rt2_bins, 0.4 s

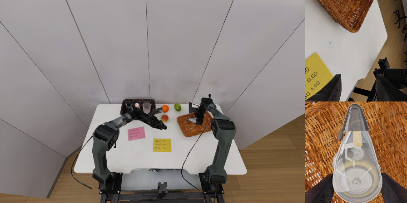R 408 -320 96, -5 5 -100, 98 -16 -5, 55. L 292 -39 194, -15 -80 -57, -40 -48 78, 42. Camera -123 22 972, 64 1 -77, 1 -100 -1

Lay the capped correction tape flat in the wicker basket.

0 130 125 110 126 127 139 216 128 128 128 128 128 128 147
